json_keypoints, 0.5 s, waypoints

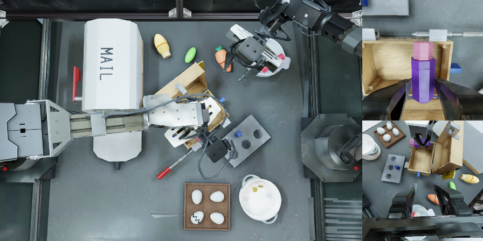R 201 -150 133, -51 43 -74, 64 76 0, 42. L 67 -31 91, -2 0 -100, -63 77 1, 30. Camera -8 0 851, 11 -1 -99, 0 -100 1
{"right": {"points": [262.8, -201.0, 222.3, 181.4, -173.2, 133.2, 221.2, -126.0, 132.9]}, "left": {"points": [69.0, -30.2, 211.5, 51.1, -11.1, 91.7, 83.1, -50.1, 91.3]}}

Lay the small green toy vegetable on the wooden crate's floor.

{"right": {"points": [263.0, -201.0, 222.5, 181.5, -173.3, 133.3, 221.6, -125.7, 133.1]}, "left": {"points": [76.8, -25.4, 206.4, 68.3, -17.9, 86.6, 81.0, -33.4, 86.4]}}
